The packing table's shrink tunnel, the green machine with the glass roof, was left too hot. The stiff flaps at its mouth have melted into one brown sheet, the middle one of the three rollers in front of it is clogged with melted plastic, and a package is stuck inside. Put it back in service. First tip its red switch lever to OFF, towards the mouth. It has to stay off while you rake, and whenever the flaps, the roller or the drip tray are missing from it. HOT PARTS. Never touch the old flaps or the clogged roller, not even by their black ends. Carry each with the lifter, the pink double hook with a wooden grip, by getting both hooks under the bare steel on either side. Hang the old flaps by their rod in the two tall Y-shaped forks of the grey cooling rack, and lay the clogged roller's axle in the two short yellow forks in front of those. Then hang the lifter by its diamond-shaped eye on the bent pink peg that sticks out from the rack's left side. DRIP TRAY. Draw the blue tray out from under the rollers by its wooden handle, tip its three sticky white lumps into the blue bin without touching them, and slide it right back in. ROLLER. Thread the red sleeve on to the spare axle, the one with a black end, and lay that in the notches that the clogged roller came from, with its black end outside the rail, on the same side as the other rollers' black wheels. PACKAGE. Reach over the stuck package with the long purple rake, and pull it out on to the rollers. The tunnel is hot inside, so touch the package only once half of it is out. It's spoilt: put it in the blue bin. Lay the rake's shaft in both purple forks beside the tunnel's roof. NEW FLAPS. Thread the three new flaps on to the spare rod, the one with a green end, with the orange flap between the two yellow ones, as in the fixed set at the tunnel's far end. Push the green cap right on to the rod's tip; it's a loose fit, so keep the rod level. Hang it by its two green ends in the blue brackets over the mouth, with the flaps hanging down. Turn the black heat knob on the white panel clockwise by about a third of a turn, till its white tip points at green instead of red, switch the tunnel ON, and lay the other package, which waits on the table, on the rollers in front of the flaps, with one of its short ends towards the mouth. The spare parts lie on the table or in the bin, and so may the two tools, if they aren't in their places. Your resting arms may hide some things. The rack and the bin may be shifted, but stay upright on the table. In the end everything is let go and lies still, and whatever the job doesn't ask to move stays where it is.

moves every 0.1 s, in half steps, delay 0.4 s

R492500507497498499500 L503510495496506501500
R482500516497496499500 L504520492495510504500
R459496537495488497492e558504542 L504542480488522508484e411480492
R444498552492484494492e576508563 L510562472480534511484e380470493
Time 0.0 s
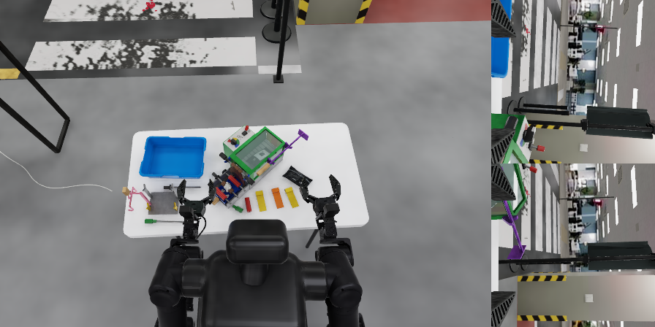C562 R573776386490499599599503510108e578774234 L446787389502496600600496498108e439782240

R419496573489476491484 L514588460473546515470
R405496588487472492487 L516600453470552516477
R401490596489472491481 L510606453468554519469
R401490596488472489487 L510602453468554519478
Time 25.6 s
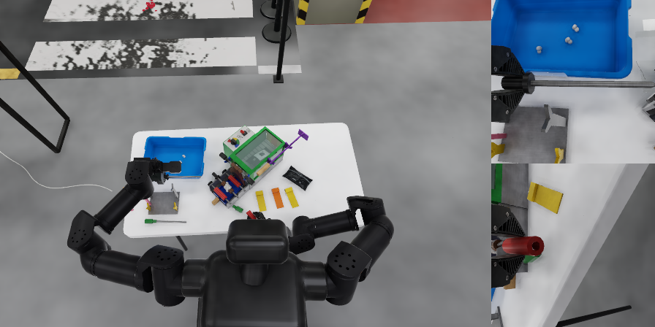C562 R507826351459568560423509437024e611740320 L404805394491595529500529404017e378733299

R545462561526460477490 L621520458485516499490
R520472554520472483490e511470490 L621526458487514498490
R489482535510484492490e493492511 L616536457485514499490
R480490523505496496490 L613544459485514499490
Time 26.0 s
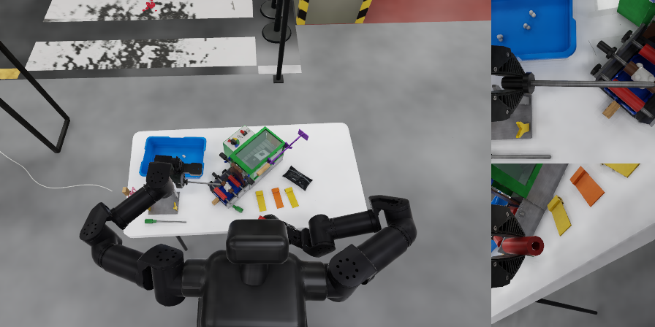C562 R521819347450567554459537417024e622725314 L428803385495598518491518402017e384739307

R482494508 L596544466487512498490e551514546
R492498503 L579540472489510499490e545502542
L550524486494506502490
L534516489496504499490
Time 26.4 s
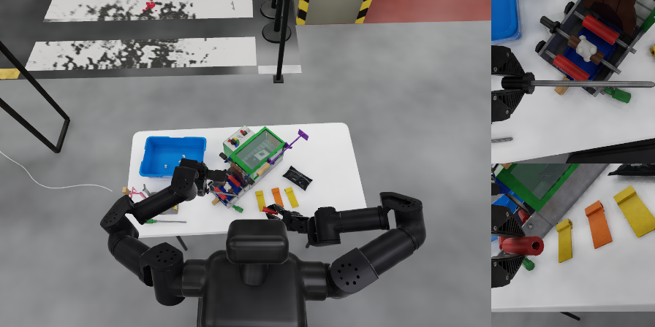C562 R524815356447567553478549416024e625719312 L453809377497600508481507402017e394746316

L512506498
L504502501e503490508
Le500490506
L497498503
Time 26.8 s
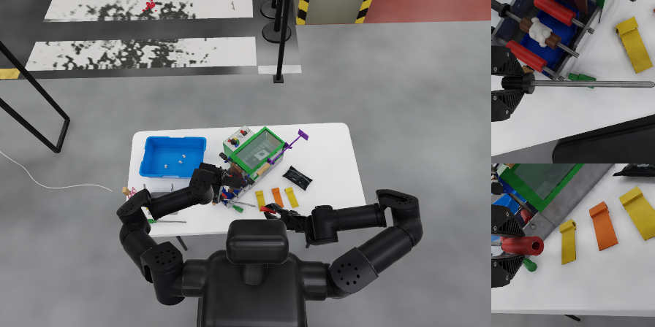C562 R522814356447567553479550416024e623719315 L467816371498600501475501403017e402749323

hold
hold
hold
hold
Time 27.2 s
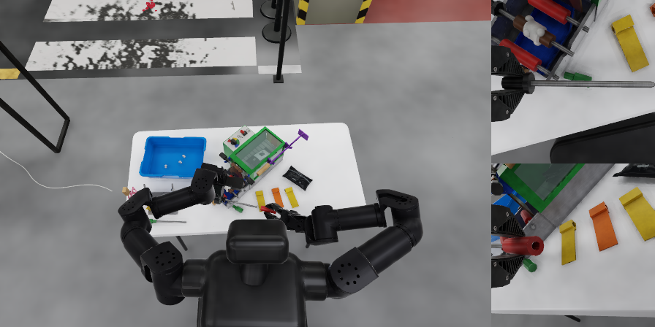C562 R522814356447567553479550416024e623719315 L468817371498600500475500403017e403748324

R490498501
R480498502499500498490
R478500503
R478500505
R480502504
R478500505
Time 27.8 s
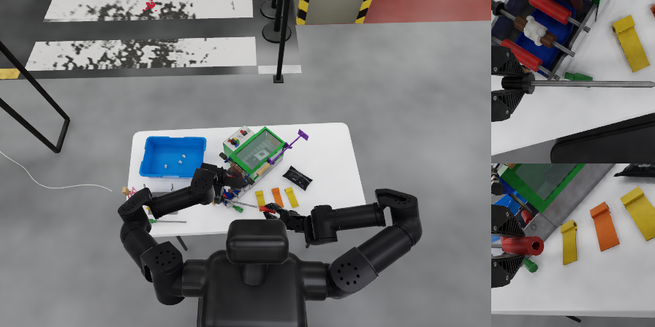C562 R521814357447566553479550416024e623719315 L468817371498600500475500403017e403748324

R475500506
R471500508
R461500511
R451500512
